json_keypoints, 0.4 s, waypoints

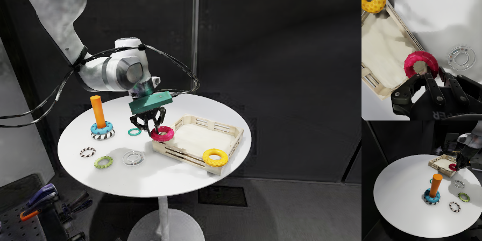R 573 75 101, 15 -7 -99, -91 38 -17, 27. Camera 189 -478 520, 61 63 -48, 72 -69 0
{"arm": {"points": [554.6, 83.9, 218.9, 594.0, 66.2, 104.6, 551.7, 83.8, 96.7]}}

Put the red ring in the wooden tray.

{"arm": {"points": [557.6, 82.6, 218.2, 586.0, 70.4, 101.8, 567.4, 77.9, 98.2]}}
